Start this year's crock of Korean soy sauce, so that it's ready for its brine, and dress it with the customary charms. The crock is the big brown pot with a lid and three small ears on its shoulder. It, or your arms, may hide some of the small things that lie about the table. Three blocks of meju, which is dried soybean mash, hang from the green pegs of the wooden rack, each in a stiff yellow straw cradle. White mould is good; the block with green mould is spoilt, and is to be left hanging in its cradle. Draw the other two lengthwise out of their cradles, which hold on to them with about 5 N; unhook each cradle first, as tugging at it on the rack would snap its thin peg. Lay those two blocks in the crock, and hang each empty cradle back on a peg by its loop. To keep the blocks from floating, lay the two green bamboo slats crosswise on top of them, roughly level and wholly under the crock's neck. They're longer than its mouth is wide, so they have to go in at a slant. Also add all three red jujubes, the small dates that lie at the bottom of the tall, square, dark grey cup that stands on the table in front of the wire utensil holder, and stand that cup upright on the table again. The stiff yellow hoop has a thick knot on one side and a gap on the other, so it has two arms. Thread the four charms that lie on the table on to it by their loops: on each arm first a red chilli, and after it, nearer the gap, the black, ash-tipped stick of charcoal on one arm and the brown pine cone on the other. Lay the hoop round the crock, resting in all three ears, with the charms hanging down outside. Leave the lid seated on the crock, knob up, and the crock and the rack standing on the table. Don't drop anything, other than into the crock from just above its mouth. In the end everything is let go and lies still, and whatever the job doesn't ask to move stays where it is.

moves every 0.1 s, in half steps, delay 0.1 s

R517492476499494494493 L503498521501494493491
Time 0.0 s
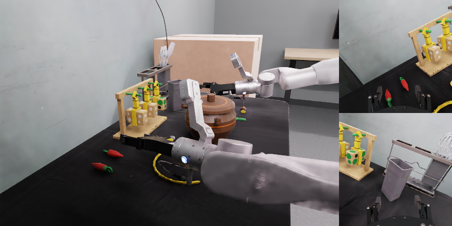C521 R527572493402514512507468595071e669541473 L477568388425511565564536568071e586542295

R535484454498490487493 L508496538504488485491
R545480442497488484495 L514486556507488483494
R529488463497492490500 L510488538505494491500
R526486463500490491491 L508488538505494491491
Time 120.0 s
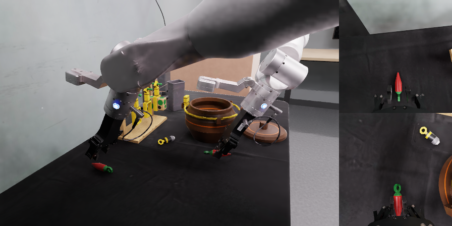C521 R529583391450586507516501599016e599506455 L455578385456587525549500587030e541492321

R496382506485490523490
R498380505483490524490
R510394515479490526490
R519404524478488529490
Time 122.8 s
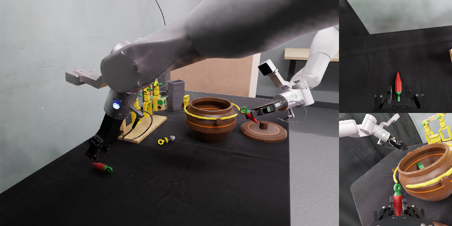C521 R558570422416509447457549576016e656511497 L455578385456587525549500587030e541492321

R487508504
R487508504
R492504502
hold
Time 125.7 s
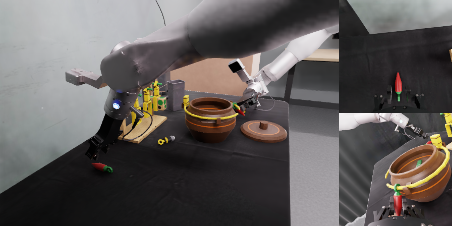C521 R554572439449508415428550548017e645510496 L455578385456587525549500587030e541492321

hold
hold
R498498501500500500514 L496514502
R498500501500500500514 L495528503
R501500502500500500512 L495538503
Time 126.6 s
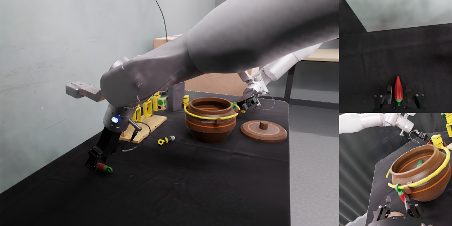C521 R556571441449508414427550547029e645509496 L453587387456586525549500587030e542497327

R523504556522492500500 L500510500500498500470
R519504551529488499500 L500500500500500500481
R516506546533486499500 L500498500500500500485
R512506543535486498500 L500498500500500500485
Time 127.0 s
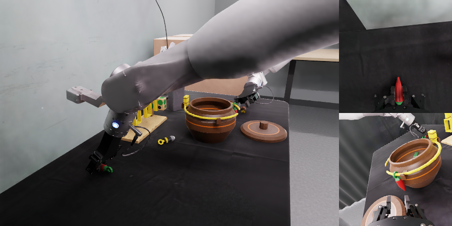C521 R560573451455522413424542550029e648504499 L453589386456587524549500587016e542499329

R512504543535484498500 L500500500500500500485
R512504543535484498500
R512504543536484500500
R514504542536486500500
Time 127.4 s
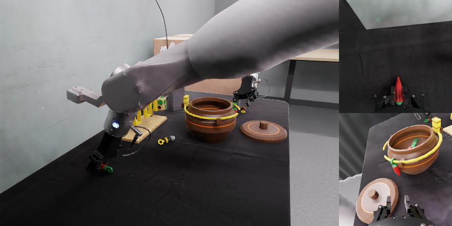C521 R563574459466544417419531549029e648497501 L454589387456587524549500587016e542499329

R514504542533486499500
R514504542533484499505
R513506540535484498505
R511504541535486498500
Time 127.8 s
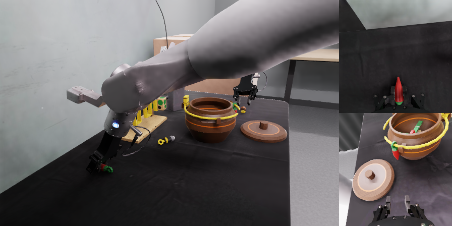C521 R566576466474561425414521546030e648491502 L454589387456587524549500587016e542499329

R511504541533484499500
R514504542533484499500
R513504540535484498500e510482502
R507500523521492501500
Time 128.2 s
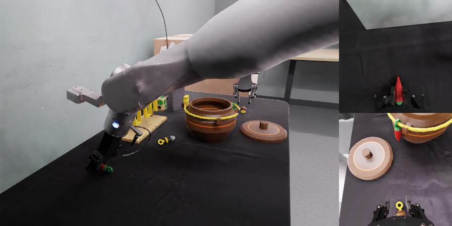C521 R569577475484580443409510539034e649485502 L453589386456587524549500587016e542499329

R504498518516494501500
R511504526520490499500
R508502525520490499500
R505502515513494500500
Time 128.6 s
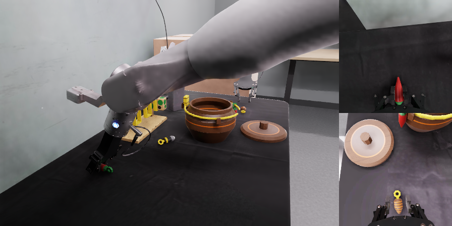C521 R570578479488588454406505534034e650483503 L453589386456587524549500587016e542499329

R505502511511496499500
R507504514511496499500
R506504517513494500500
R506504517513494500500
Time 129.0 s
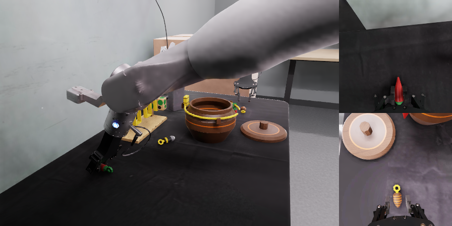C521 R571578482489591461405502531034e650481503 L453589386456587524549500587017e542499329

R506502517513494498500
R506502513509496500500
R503502505
R504502503
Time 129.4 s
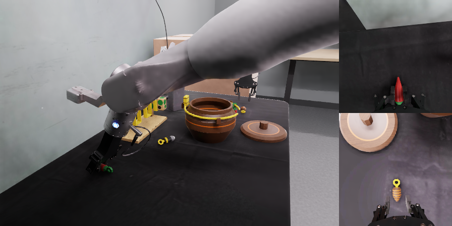C521 R572578484491594467404500527034e650480503 L453589386456587524549500587017e542499329

R503502505
R503502505
R502502504
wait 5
L513472498498504501490
L522446496496510502490
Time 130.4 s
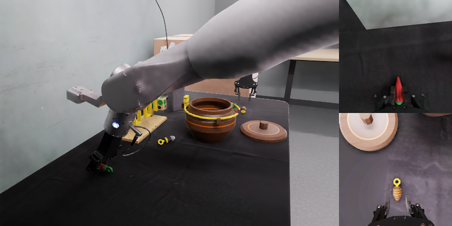C521 R572579485491594467404500527034e650480503 L454589386456587524549501587017e542498328

L540446500494522505490
L556464501491534509490
L567480500488538508490
L566480499488536508490
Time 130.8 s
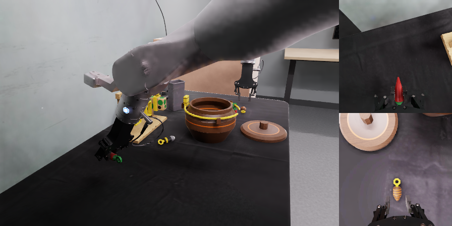C521 R572579485491594467404500527034e650480503 L463580386457586527563508577017e541490316

L565478501488536508490
L567478500488538508490
L564480499487538509490e510480457
L564482499487536509490e510484462
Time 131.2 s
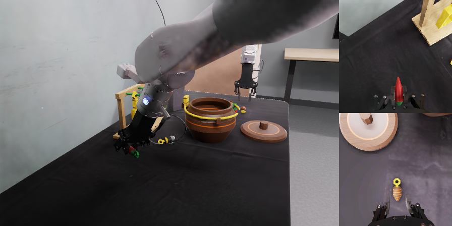C521 R572579485491594467404500527034e650480503 L475576386459586530580518557017e543484307

L565482506490536507490
L563482505488538508490
L561484501488536508490
L560486504488536508490
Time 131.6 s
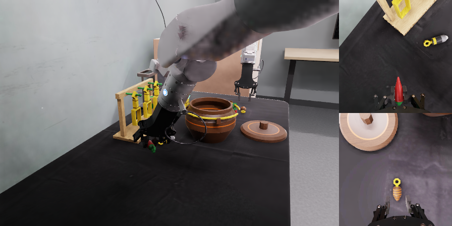C521 R572579485491594467404500527034e650480503 L488573387462586533591528532017e544480301

L558488505487538509490
L558488505487538509490
L556488506488536508490
L557490507488536508490
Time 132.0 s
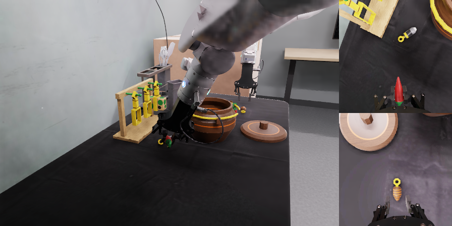C521 R572579485491594467404500527034e650480503 L499570388466587535594535504017e546475299

L555492508488536508490e504490494
L555494508487538509490e503494496
L554496509488536508490
L553496512488536508490
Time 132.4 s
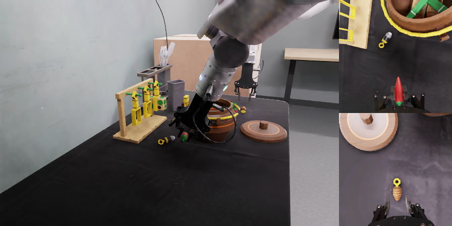C521 R572579485491594467404500527034e650480503 L510569389469588535589540477017e546472298

L551496513488538508490
L551498513487538509490
L550500511487538509490e496498511
L551500513487538509490e495504509
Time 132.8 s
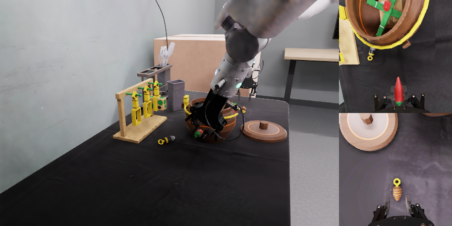C521 R572579485491594467404500527034e650480503 L519568391473590535576542451017e546468301

L550502515488536508490
L549504518488536508490
L546504517488538508490
L546506515487538509490e494500523
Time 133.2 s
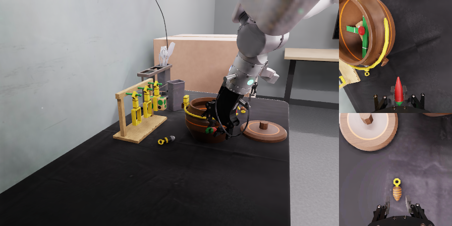C521 R572579485491594467404500527034e650480503 L529569395476591534558541430017e545466305

L543506515487538509490e492506524
L547508519487536506490
L544506521487536506490
L541506520487538509490
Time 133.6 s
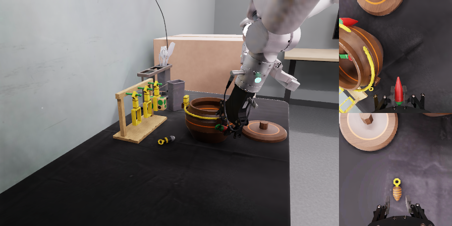C521 R572579485491594467404500527034e650480503 L537570398479593531535537414017e544465311

L538504519487538509490e495500536
L538504519487538509490e494506534
L540504523488538508490
L538504523488538508490
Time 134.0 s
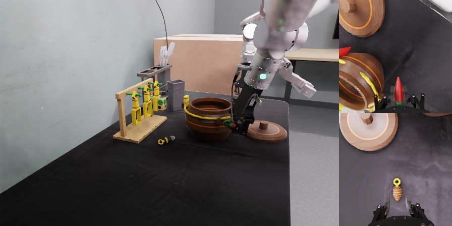C521 R572579485491594467404500527034e650480503 L544570401481594528508530405017e543464319

L534502523488538508490
L531500523487538509490
L529498523487536509490e501500542
L528498524487536511490e502506539
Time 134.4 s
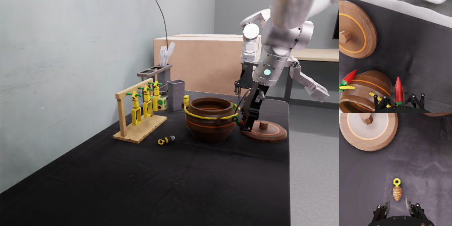C521 R572579485491594467404500527034e650480503 L551570406482595524481521404017e543461329

L531500527488536508490
L533498526488538508490
L529496528488538508490
L527496527487538509490
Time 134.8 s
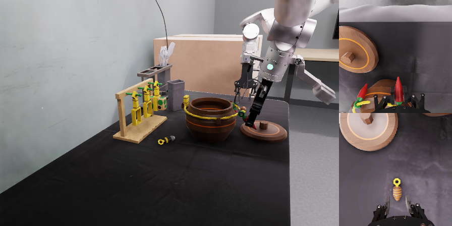C521 R572579485491594467404500527034e650480503 L557570411482596520456511411017e545461338

L518500531487536511490
L511504530491530509490e507514537
L506506521494520505490e498520519
L504510512497508499490
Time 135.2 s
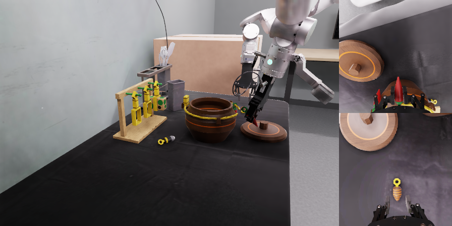C521 R572579485491594467404500527034e650480503 L560570416480596517436501423017e547460346

L495510509
L490510507
L491512504
L491512504e493522499
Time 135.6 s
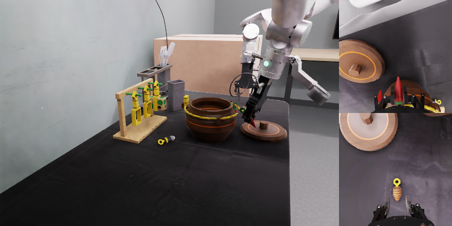C521 R572579485491594467404500527034e650480503 L559571418481597517435500424017e546462347

L491512504498502501490e492526497
L497508504
L501504502
hold
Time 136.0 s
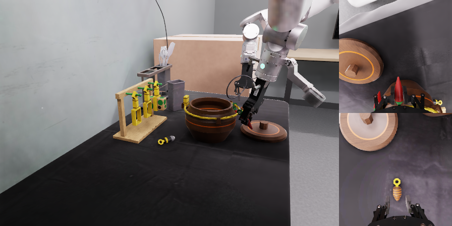C521 R572579485491594467404500527034e650480503 L557573419480597517434500425017e545466347

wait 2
L495502498
L491502495
L488502490
L489502487
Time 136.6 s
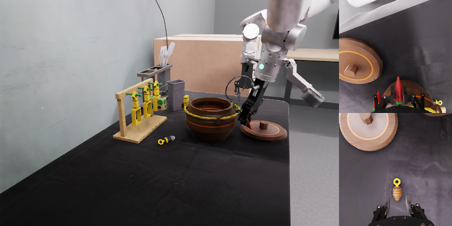C521 R572579485491594467404500527034e650480503 L556574418480597517434500425017e545466346

L489500487
L489500487e493506481
L488500486500508500490e492504475
L489500483499514498490
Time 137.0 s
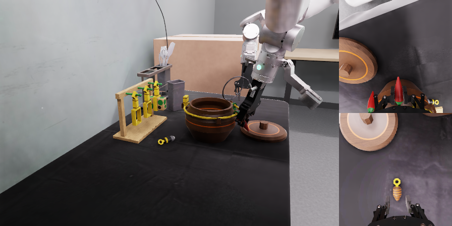C521 R572579485491594467404500527034e650480503 L554574416480597517433499426017e544466343

L486500480500518500490
L482500482500518500490
L484500481500520500490
L482500482500522500490
